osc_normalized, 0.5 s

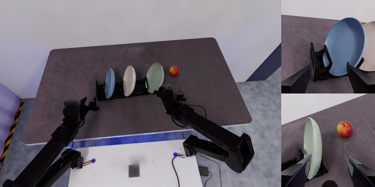R 307 -228 197, 91 -14 -39, -26 -93 -25, 55. L 295 210 181, 91 -27 -33, -21 -96 20, 57. Camera -161 -45 941, 52 -3 -86, -10 -99 -3

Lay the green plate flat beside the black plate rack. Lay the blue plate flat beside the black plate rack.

[0.212, 0.203, 0.026, -0.157, 0.368, -0.227, 0.04, 0.186, -0.268, 0.027, 0.056, 0.204, -0.376, 0.02]
